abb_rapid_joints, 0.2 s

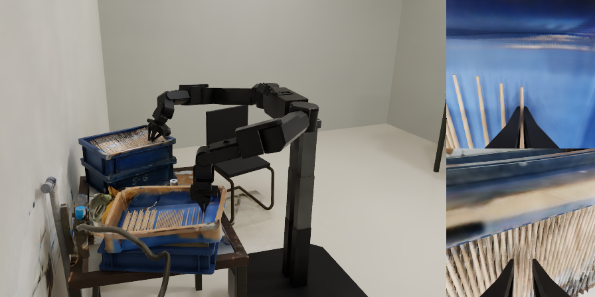R joints -85 37 78 -71 -24 71 48, 699 -252 236, 45 -8 -89, 84 36 40, 17. L joints 96 -49 -113 69 11 -73 6, 588 374 149, -1 -12 -99, -95 30 -2, 3. Torso joints 60. Base. Camera 939 1832 942, -26 -90 -34, -96 28 0
T_ROB_R: MoveAbsJ [-85.0,36.9,77.8,-71.3,-23.9,71.1,48.1], vmax, fine, tool0;
T_ROB_R: g_MoveTo 17.1;
T_ROB_L: MoveAbsJ [95.6,-48.6,-112.7,68.6,11.5,-72.8,5.7], vmax, fine, tool0;
T_ROB_L: g_MoveTo 2.7;
Set_torso [60.0];
Set_base [0.0,0.0,0.0];

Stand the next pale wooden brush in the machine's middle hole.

T_ROB_R: MoveAbsJ [-85.0,36.9,77.7,-71.3,-23.7,71.1,47.9], vmax, fine, tool0;
T_ROB_R: g_MoveTo 17.7;
T_ROB_L: MoveAbsJ [95.9,-48.9,-112.8,69.0,11.7,-73.3,5.7], vmax, fine, tool0;
T_ROB_L: g_MoveTo 0.0;
